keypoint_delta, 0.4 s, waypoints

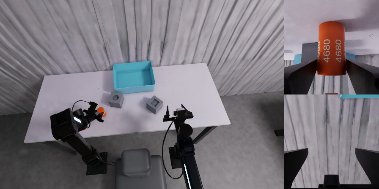R 177 814 405, -12 2 99, -99 -2 -12, 84. L -327 1007 470, 42 56 71, -86 0 51, 46. Camera 1072, -2 86 52, 100 2 0

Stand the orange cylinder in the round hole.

L516384525519516478490513492
